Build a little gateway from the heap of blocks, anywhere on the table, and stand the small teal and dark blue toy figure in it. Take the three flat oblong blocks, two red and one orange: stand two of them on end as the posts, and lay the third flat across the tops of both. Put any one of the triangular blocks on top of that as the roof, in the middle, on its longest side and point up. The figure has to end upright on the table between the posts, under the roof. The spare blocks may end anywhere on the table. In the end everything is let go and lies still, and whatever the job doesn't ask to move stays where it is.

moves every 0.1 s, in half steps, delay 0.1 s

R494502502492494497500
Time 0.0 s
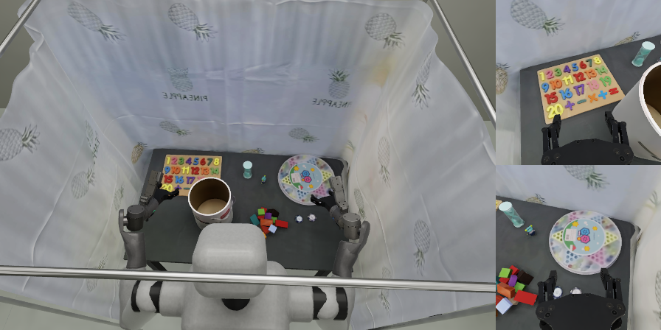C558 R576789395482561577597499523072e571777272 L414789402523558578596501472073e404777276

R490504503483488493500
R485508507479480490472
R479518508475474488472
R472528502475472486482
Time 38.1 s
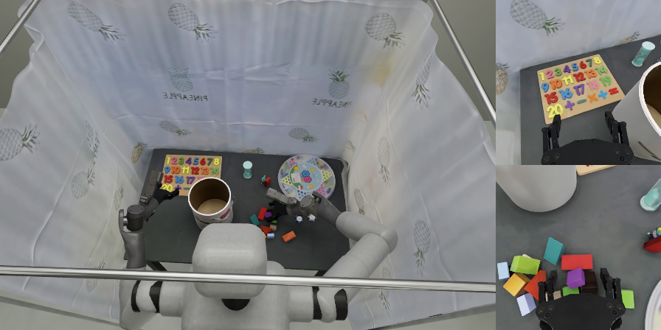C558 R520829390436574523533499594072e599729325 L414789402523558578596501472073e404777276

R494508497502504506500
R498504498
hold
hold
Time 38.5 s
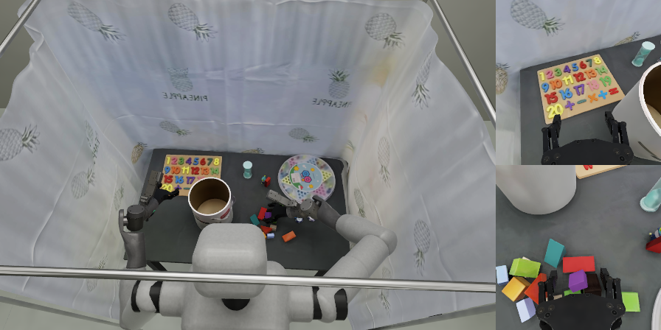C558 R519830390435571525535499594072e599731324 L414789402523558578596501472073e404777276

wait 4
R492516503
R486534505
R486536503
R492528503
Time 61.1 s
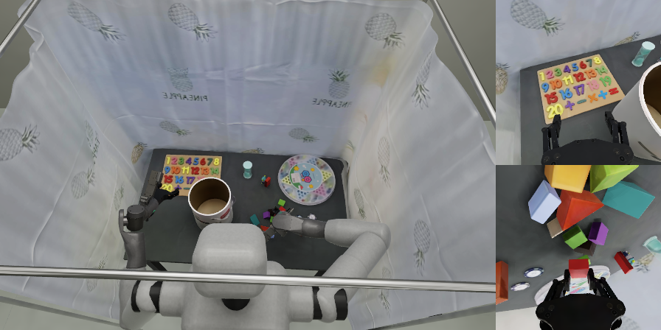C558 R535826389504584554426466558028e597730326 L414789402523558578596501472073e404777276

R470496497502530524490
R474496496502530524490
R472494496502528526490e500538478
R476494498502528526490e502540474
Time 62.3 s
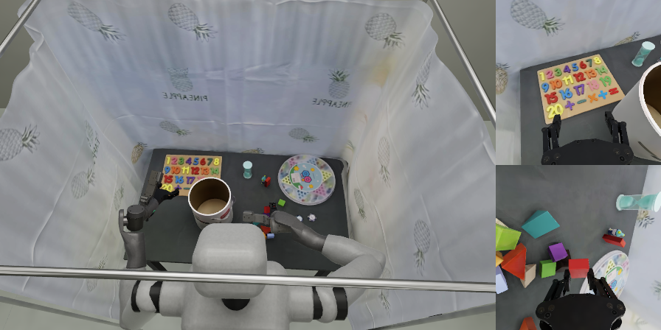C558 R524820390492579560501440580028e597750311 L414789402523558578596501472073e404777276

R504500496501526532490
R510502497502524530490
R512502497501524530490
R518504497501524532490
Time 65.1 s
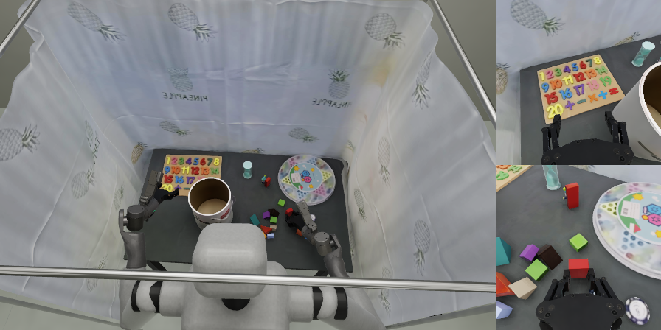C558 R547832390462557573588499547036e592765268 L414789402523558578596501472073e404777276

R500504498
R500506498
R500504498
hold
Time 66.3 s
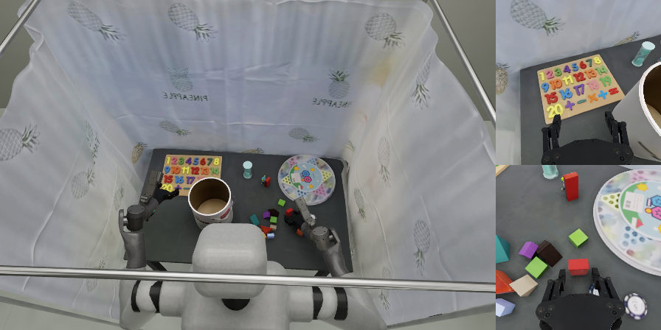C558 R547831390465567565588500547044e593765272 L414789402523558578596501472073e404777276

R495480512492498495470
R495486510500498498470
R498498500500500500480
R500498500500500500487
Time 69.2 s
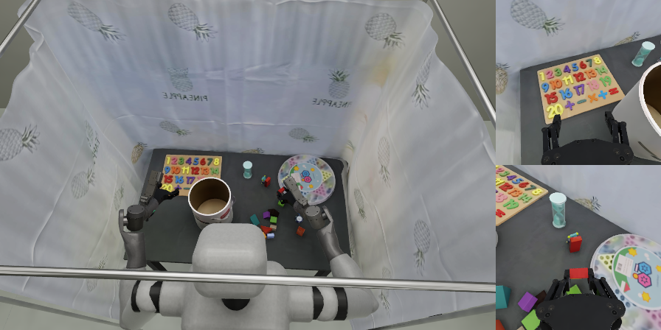C558 R535811412458554573581487556028e590767288 L414789402523558578596501472073e404777276

R475488540506496501490
R475492540504496500490
R466496553504494498490
R455488566506492500490
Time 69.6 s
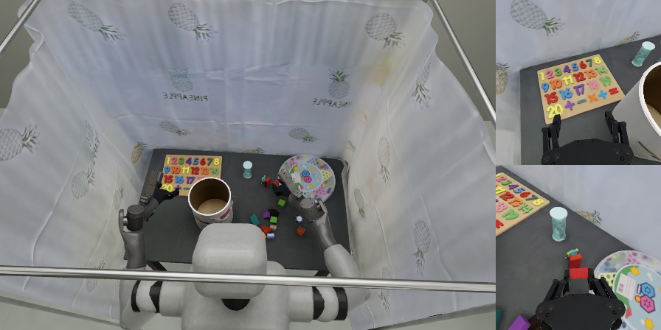C558 R529810421455551574579484559028e586767296 L414789402523558578596501472073e404777276

R473490542
R473498540500496498490
R464508551498494496490e457494558
R453504562498490498490
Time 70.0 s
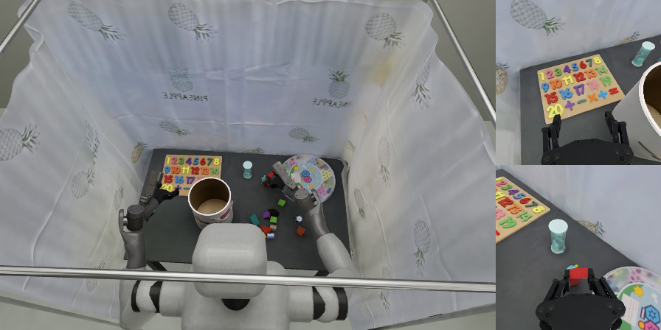C558 R523810431453551572577483562028e580767307 L414789402523558578596501472073e404777276

R471500541
R477514532492494497490
R470532531486492495490
R467526535486490497490
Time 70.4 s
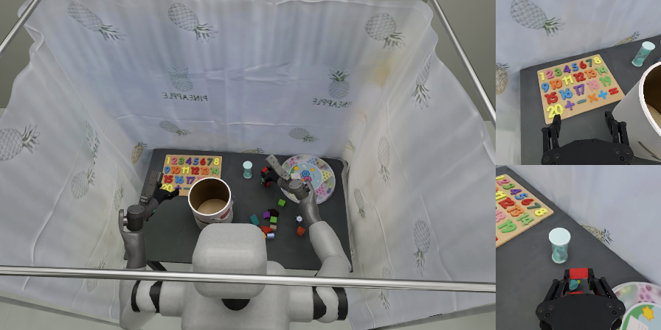C558 R516813438450555567573485567028e572764317 L414789402523558578596501472073e404777276

R482512524492494499490
R493516513490496497490
R494526502484496497490
R494524502484496497490
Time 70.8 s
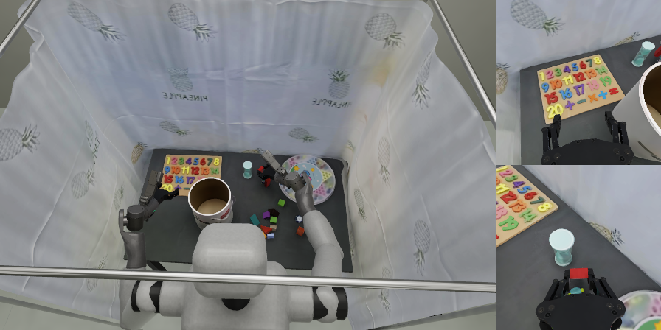C558 R513818442448561559569491571028e566759326 L414789402523558578596501472073e404777276

R494516504488496497490
R496514504492496499490
R496508504494498499490
R498510500494498499490
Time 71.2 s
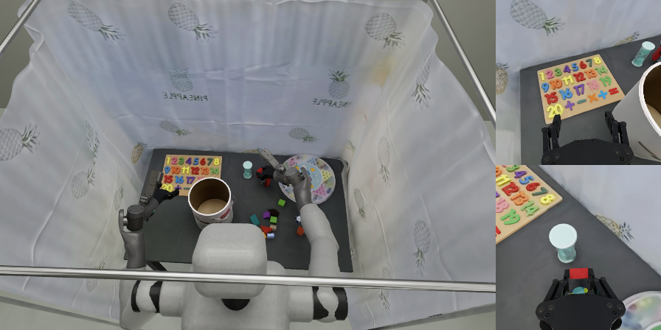C558 R512822442447567552567496574028e562755331 L414789402523558578596501472073e404777276

R496510500492498499490
R498512500492498499490
R498508502492498499490
R500504502
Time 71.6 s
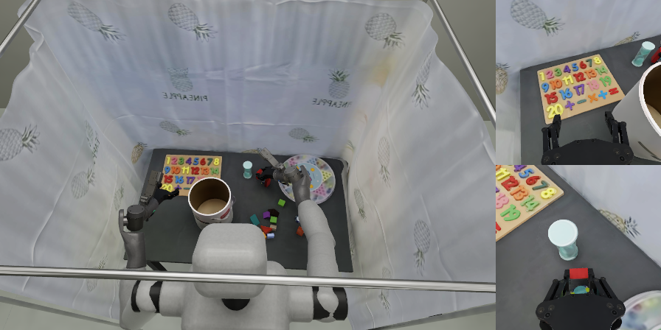C558 R512824441447570547567500575028e559752334 L414789402523558578596501472073e404777276

hold
hold
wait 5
R502506498
R504510496
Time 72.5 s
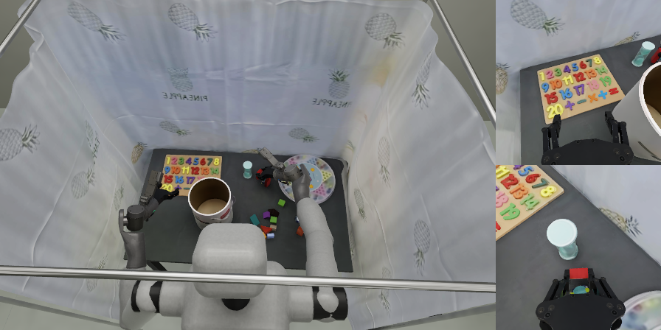C558 R512825442447571546566501575028e558751336 L414789402523558578596501472073e404777276

R505512494
R505514494
R506514496
R506514498
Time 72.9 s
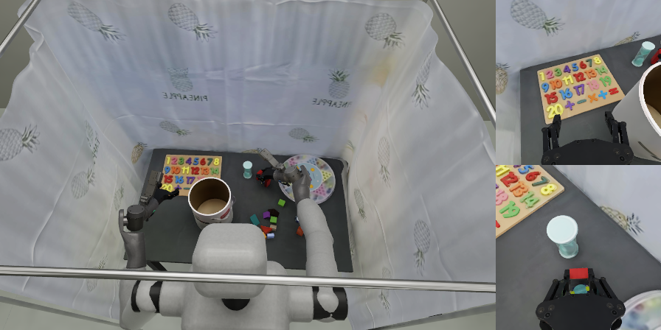C558 R512826441446571546566501575028e557751336 L414789402523558578596501472073e404777276

R502510498
R500504500
R500500500502500500517
R500500500502500500517
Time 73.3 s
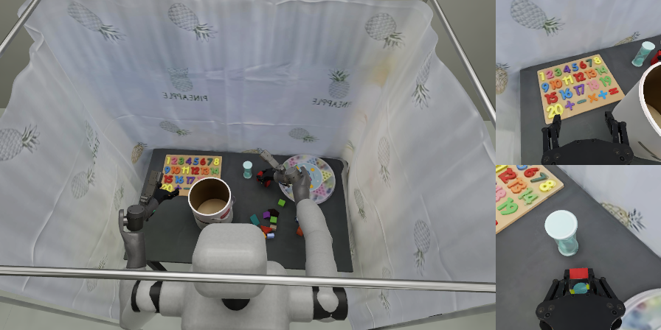C558 R513828441447571546566501575029e557751336 L414789402523558578596501472073e404777276

R502502500500500500513
R502504500
hold
hold
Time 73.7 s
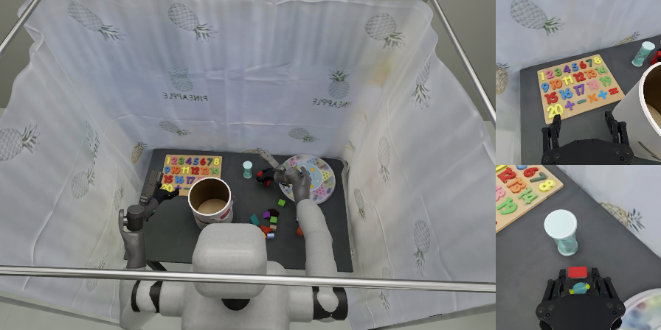C558 R513828441447571547566501575043e557751336 L414789402523558578596501472073e404777276

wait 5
R504492498
R506484496
R511474491
R513468489
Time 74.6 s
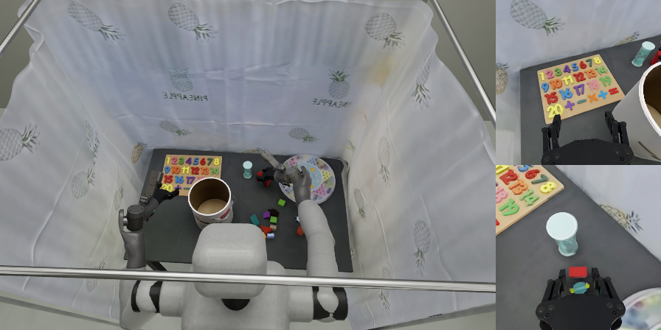C558 R513826440447571547566500575043e559752334 L414789402523558578596501472073e404777276

R509478493501496494500
R501494494503492488500
R499498490502486478500
R505496490503482470500
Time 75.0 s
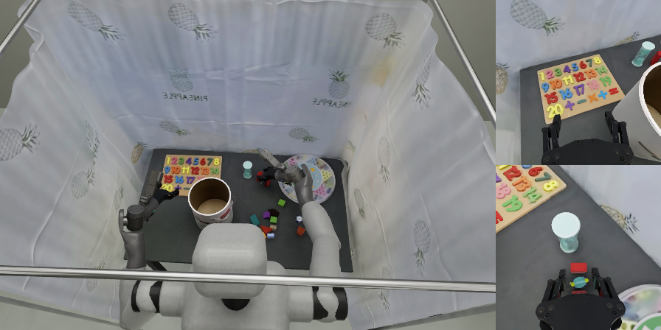C558 R515823438450574545563495578043e564753333 L414789402523558578596501472073e404777276

R505492488503478468500
R506494479503476468500
R510496475503476470500
R512498471501476470500
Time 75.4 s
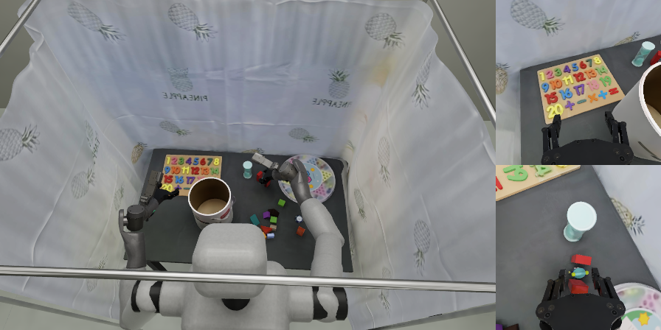C558 R516822435461583540547481586043e566751334 L414789402523558578596501472073e404777276

R513496465501476470500
R515494461501476470500
R518498456499476470500
R518498452499474470500
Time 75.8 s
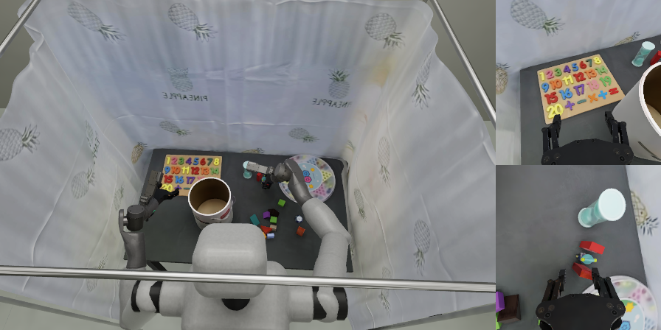C558 R519822427474590535526472592043e572748334 L414789402523558578596501472073e404777276

R522496448499474470500
R524496446499474470500
R525496444500474472500
R525496440500474474500
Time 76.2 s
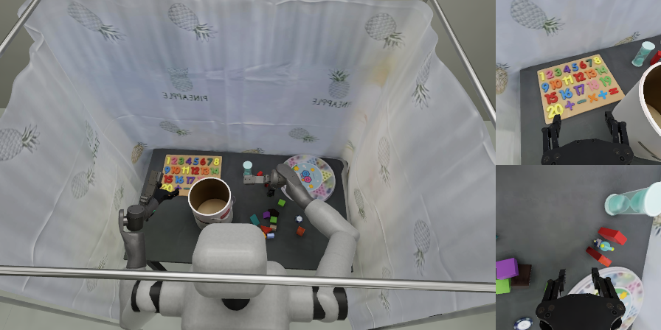C558 R523822417487594531505470595043e577745333 L414789402523558578596501472073e404777276

R529498437500474472500
R531498433500474472500
R531496433498474474500
R533496433498474474500
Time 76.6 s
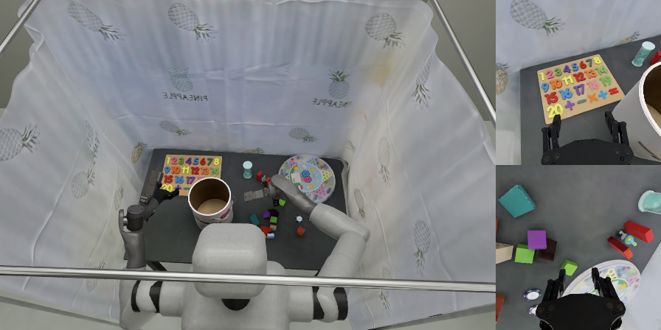C558 R529822403502596529478472593043e585740331 L414789402523558578596501472073e404777276

R521496460501484484500
R521498458501486486500
R532496447500480480500
R522498456499484484500e516462505
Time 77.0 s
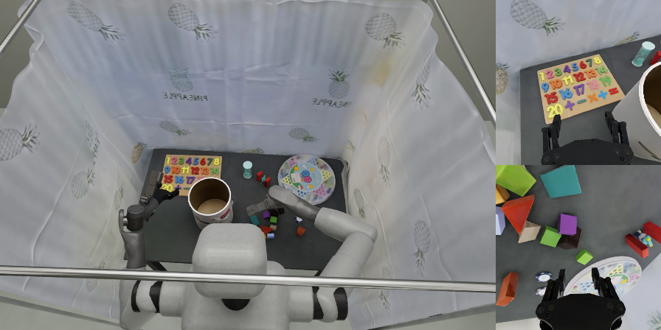C558 R535821393511595530461476589043e590736330 L414789402523558578596501472073e404777276

R523496458501484484500e515456509
R534492453504478478500
R527498458501484484500
R525498458501484484500
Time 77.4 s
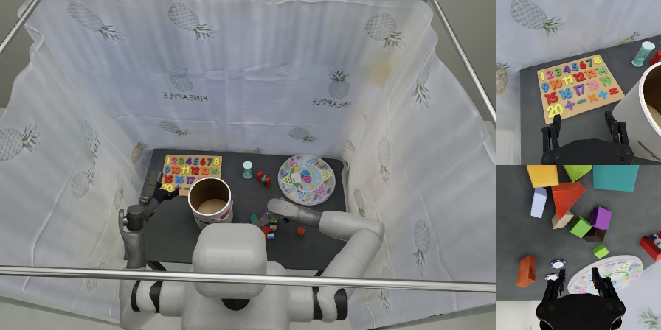C558 R540821384520592533447482583043e593729330 L414789402523558578596501472073e404777276

R534496449504480478500e509458507
R525500458501486486500e503460512
R527496466503484484500
R535496461508478477500
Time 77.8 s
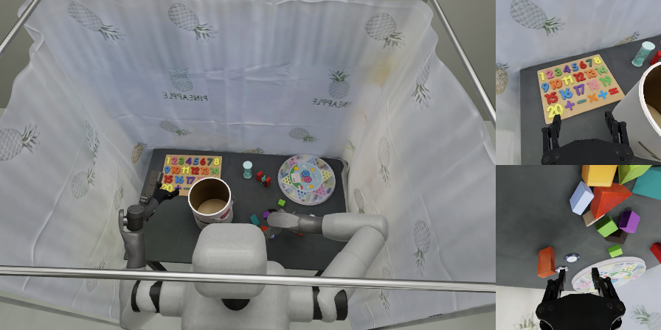C558 R545821375526589538436487576043e594724331 L414789402523558578596501472073e404777276

R525502462503484484500
R522504470503486486500e487472517
R526502476507484483500e482472522
R526504474507484483500
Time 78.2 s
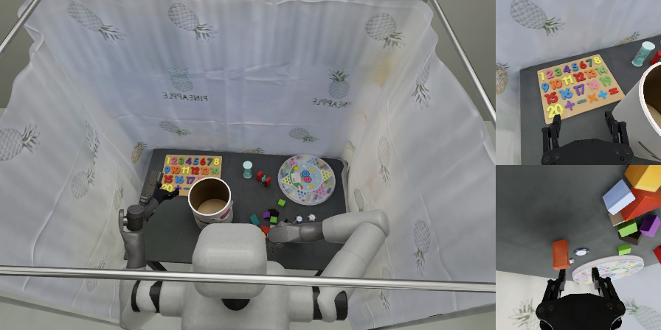C558 R551821369532583545426493567043e593720333 L414789402523558578596501472073e404777276

R522508480507486485500
R517510487507486485500
R515510491507488487500
R511508493505492492500
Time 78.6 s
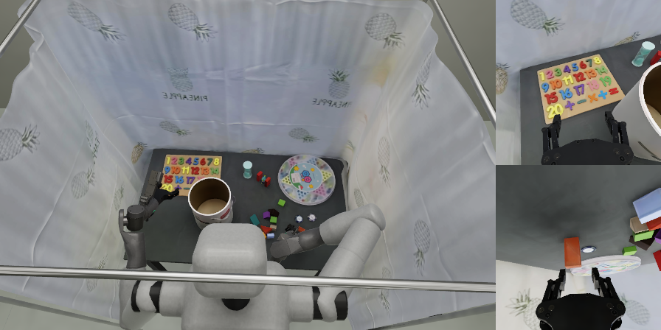C558 R555822366536577553419497558043e590718336 L414789402523558578596501472073e404777276

R511506493503494494500
R508508497505494494500e502520496
R508510501505494492500e503528494
R510516497503496494500
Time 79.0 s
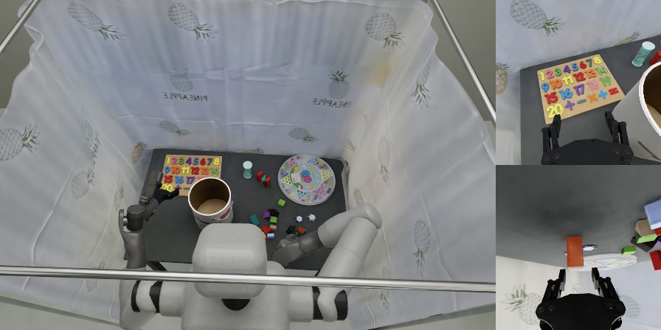C558 R556823366536572559415499553043e588720337 L414789402523558578596501472073e404777276

R506510500
R504506496
hold
hold
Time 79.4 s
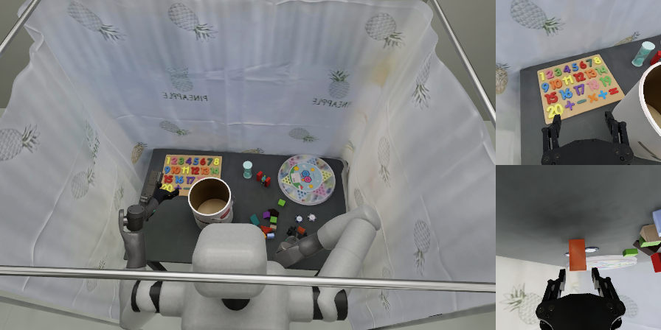C558 R557825366537571560414500552043e588722336 L414789402523558578596501472073e404777276

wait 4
R502506504494500502500
R505512508487500507500
R509516513483502511500
R509522515479502514500e552500453
R509524515487502509500e533512467
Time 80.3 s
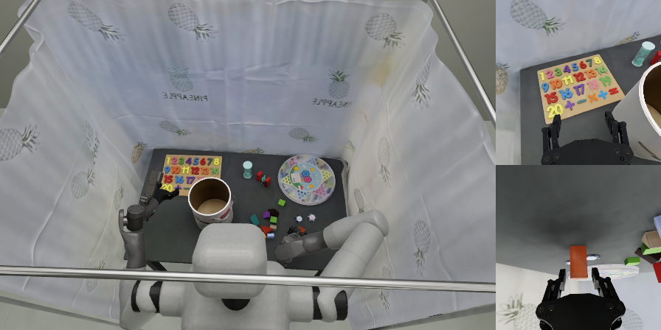C558 R558828367532579552414501551043e594722332 L414789402523558578596501472073e404777276

R511526513
R504524506
R502518504
R500510502
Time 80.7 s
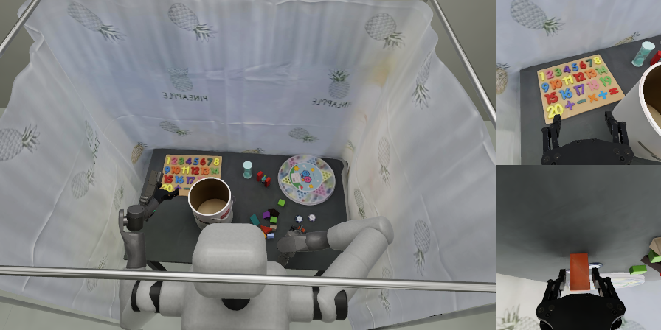C558 R559833369531582549415501552043e597724328 L414789402523558578596501472073e404777276

R500506502
R498502502500498500471
R498500500500498502471
R498500500500500502481
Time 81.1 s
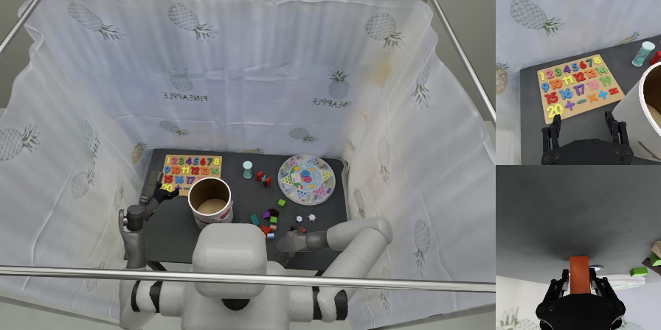C558 R560834369530582549414501552031e597725328 L414789402523558578596501472073e404777276

R500500498500500500487
R498500500500500500487
R498500500500500500487
R500492500
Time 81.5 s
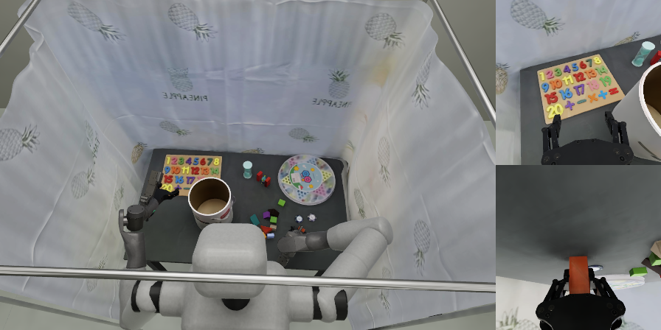C558 R560834369530582549414500552029e597725328 L414789402523558578596501472073e404777276

R500484500
R500472502
R500464502
R500464504e517484489
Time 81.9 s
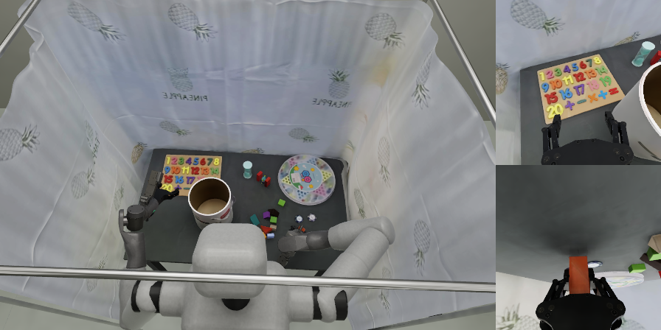C558 R559832369530582549415501552029e597723328 L414789402523558578596501472073e404777276

R500466504e515486489
R500480502
R498490504
R500496502
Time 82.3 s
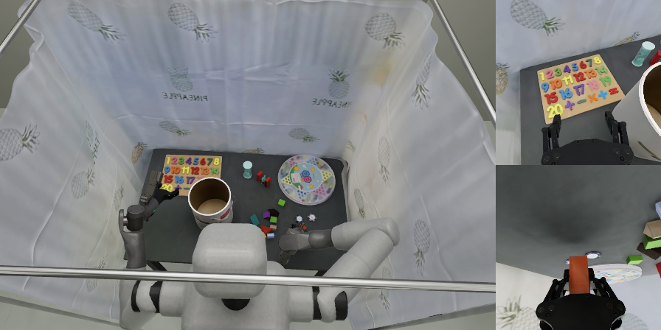C558 R559826369530582549414501552029e600721326 L414789402523558578596501472073e404777276

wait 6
R498496502496506500490
R496494504490512501490
R489484515484518503490
R486478519480526506490
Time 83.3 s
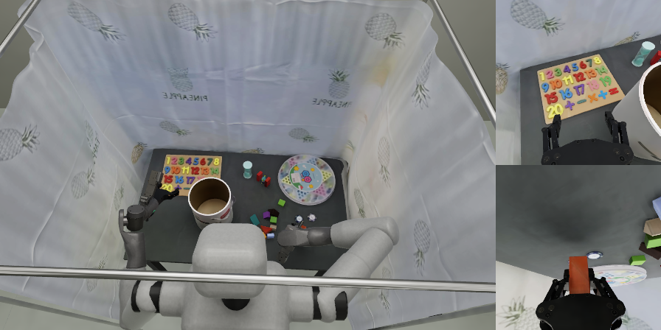C558 R559825368532584544417503555029e599720327 L414789402523558578596501472073e404777276

R482474530481528510490e476474528
R481474534481528512490e472470530
R484470544485528511490
R481472542485530513490
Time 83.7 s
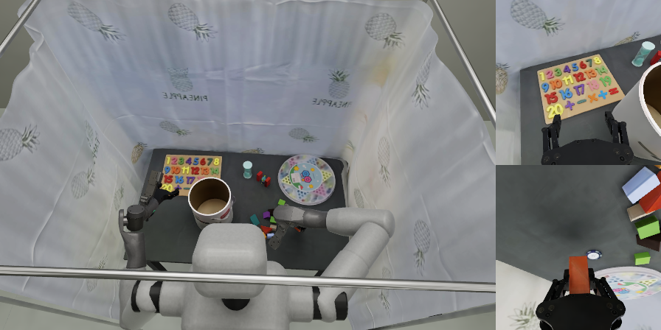C558 R556821372533592520431509572029e595716332 L414789402523558578596501472073e404777276

R480476544485530517490
R478476546486530519490e478478520
R480478546488530521490e478476520
R483474556492528519490
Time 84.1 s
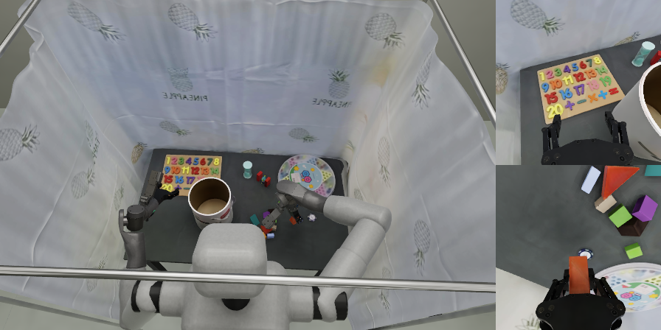C558 R551816379522598501447511584029e592714335 L414789402523558578596501472073e404777276

R480478554494530521490
R474482552494530525490
R474486550494530525490e481496514
R474488552496530524490e477494516
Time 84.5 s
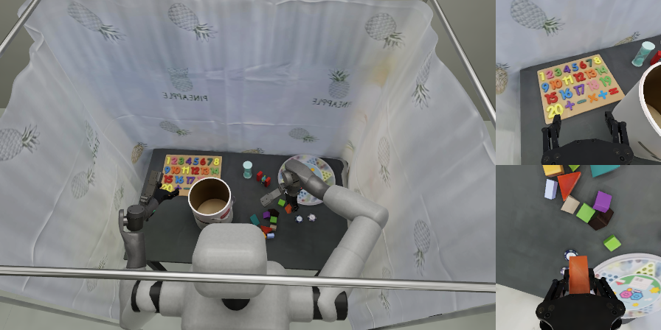C558 R546812389505600493464509593029e589714337 L414789402523558578596501472073e404777276

R477486560500528522490
R477488560500528524490
R471494557500528526490
R471498557502530526490
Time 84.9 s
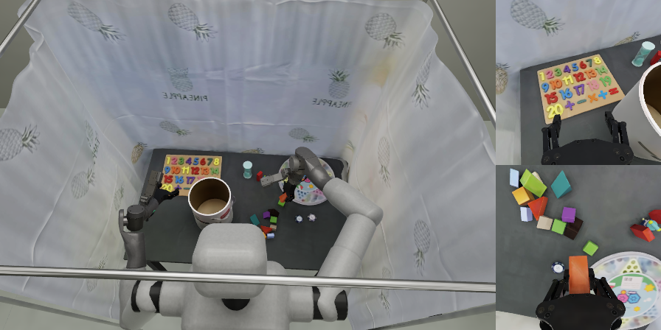C558 R540808400485599492482505598029e585715339 L414789402523558578596501472073e404777276

R470502555502530526490
R470504555502528526490
R468508555504528524490e479522508
R468510555506528524490e478524506
